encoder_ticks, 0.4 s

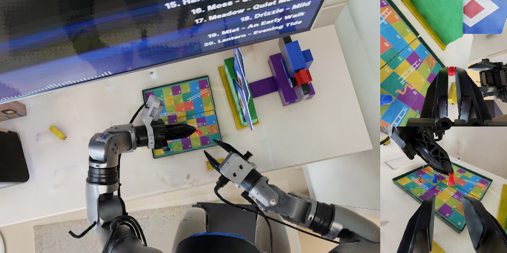R joints -32 -43 57 -32 37 12 -20, 249 35 68, 62 75 -23, 78 -62 10, 30. L joints -42 48 -4 12 -60 76 -46, 293 88 69, 20 -92 -34, -48 -39 79, 7. Camera 156 -6 850, 18 12 -98, 3 -99 -12
1681,1556,2698,1687,2471,2188,1824,30,1566,2596,2000,2185,1366,2908,1528,7

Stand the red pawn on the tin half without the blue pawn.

1684,1556,2697,1682,2470,2191,1816,31,1453,2643,1810,2188,1590,2687,1441,0
